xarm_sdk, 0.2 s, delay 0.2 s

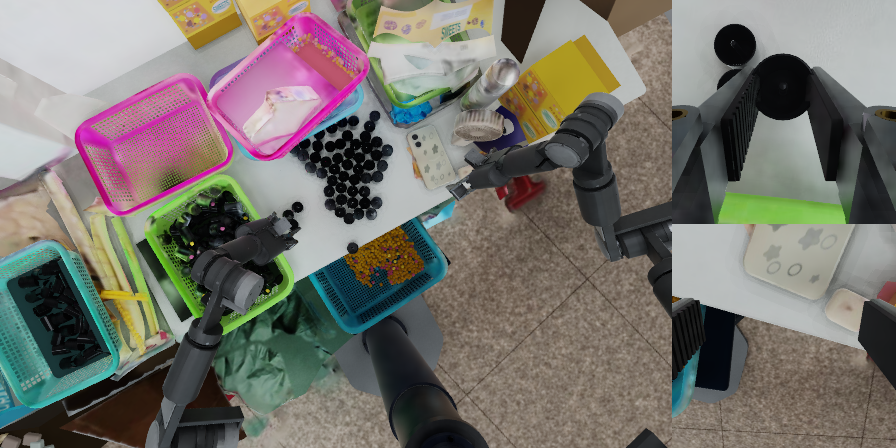R 500 -352 124, 10 8 -99, 27 -96 -5, 75. L 593 66 88, 7 -36 -93, -98 -17 0, 25. Camera 513 -21 975, 4 -1 -100, -47 -88 0
right.set_servo_cartesian([500.0, -351.8, 123.8, -177.3, -6.7, 15.5])
right.set_gripper_position(850)
left.set_servo_cartesian([592.6, 66.1, 88.0, -179.8, -21.7, -80.1])
left.set_gripper_position(283)

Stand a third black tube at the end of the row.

right.set_servo_cartesian([515.3, -210.2, 98.7, -177.9, -19.3, 43.2])
left.set_servo_cartesian([592.7, 66.1, 88.1, -179.8, -21.7, -80.1])
left.set_gripper_position(244)
